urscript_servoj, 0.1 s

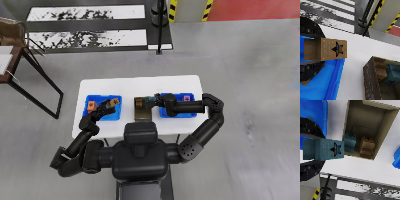R joints -95 -51 109 -132 -19 63 21, 486 -135 210, 54 16 -83, 80 21 56, 50. L joints 6 50 -13 -127 -25 33 -37, 482 247 170, 71 -27 -66, -71 -23 -67, 50. Camera -140 -38 1397, 46 -3 -89, -5 -100 1
servoj([-1.6518, -0.8956, 1.9068, -2.3011, -0.3268, 1.0968, 0.3747]) # right
rq_move(133) # right
servoj([0.0988, 0.8764, -0.2271, -2.2198, -0.4302, 0.5756, -0.6476]) # left
rq_move(133) # left

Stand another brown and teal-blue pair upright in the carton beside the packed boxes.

servoj([-1.7526, -0.7945, 2.0314, -2.3004, -0.2353, 1.1029, 0.4653]) # right
rq_move(143) # right
servoj([0.0731, 0.9323, -0.2853, -2.2228, -0.5040, 0.5286, -0.6504]) # left
rq_move(144) # left
